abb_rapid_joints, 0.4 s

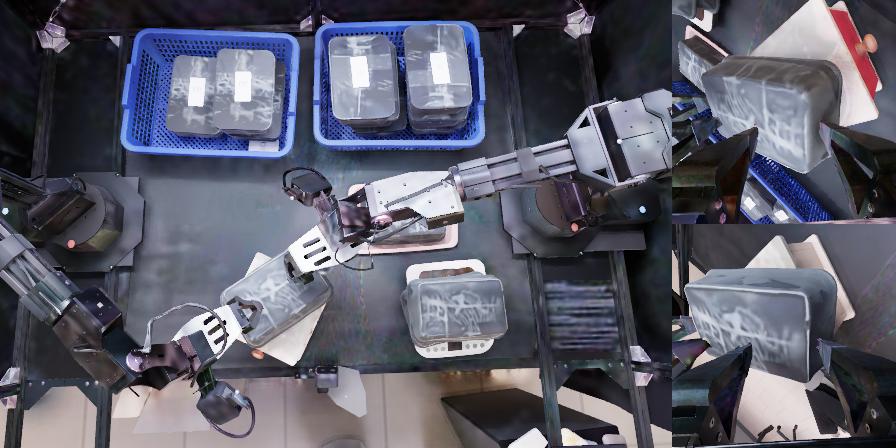R joints 10 8 3 12 48 65, -129 29 194, -26 47 -84, 41 -74 -54, 56. L joints -47 0 13 33 70 3, -202 125 199, 25 -48 -84, -42 73 -54, 55. Camera -208 -14 952, 20 -1 -98, -3 -100 1
T_ROB_R: MoveAbsJ [9.8,7.8,2.6,12.2,47.9,65.5], vmax, fine, tool0;
T_ROB_R: g_MoveTo 56.4;
T_ROB_L: MoveAbsJ [-46.8,0.0,12.7,33.2,70.4,3.4], vmax, fine, tool0;
T_ROB_L: g_MoveTo 55.3;

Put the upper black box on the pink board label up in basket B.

T_ROB_R: MoveAbsJ [11.0,13.1,-4.9,16.4,48.7,60.6], vmax, fine, tool0;
T_ROB_R: g_MoveTo 53.8;
T_ROB_L: MoveAbsJ [-48.9,2.4,12.2,35.9,73.7,-3.9], vmax, fine, tool0;
T_ROB_L: g_MoveTo 53.3;
